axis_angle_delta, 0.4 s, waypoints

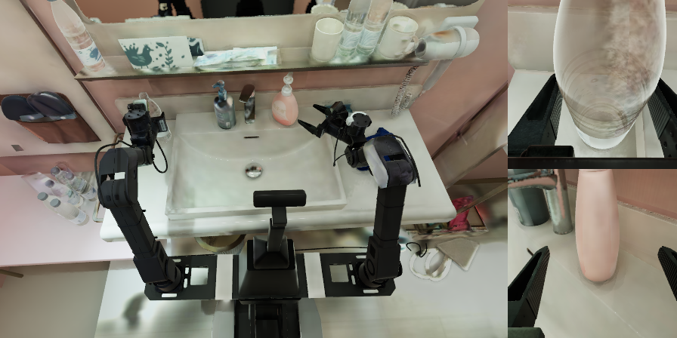R 497 -152 155, 63 78 -1, 78 -63 0, 88. L 510 404 148, 93 12 -34, 13 -99 0, 61. Camera -152 41 879, 51 1 -86, -1 -100 -1

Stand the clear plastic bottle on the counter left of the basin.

right position: -0.8 1.5 1.0; rotation: -0.19 0.41 -0.89 2.3; gripper: 7.8
left position: -3.4 0.8 -0.1; rotation: 0.03 -0.03 1.00 2.5; gripper: 2.0
